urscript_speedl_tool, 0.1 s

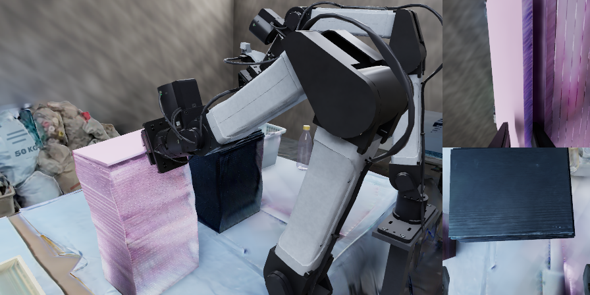R 92 199 984, -39 82 41, 72 0 69, 98. L -155 256 702, -57 35 74, 28 93 -23, 17. Camera 655, 0 34 94, 100 0 0

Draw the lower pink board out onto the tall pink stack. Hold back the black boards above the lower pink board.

speedl(in_tool([0.000, 0.000, 0.000, 0.00, 0.00, 0.00]), a=5) # right
rq_move(0) # right
speedl(in_tool([0.013, 0.000, -0.060, 0.05, -0.01, 0.00]), a=5) # left
rq_move(206) # left
